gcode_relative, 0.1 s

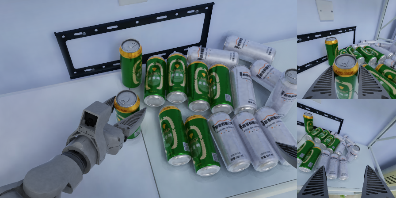R 369 -255 257, 77 3 -64, 34 -87 36, 119. L 487 133 125, 86 -32 -41, -35 -94 0, 75. Camera 24 36 826, 57 6 -82, 10 -100 0

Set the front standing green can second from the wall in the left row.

T2 G91 G1 X0.0 Y-0.1 Z6.3 A0.0 B0.0 C0.0 S33.1
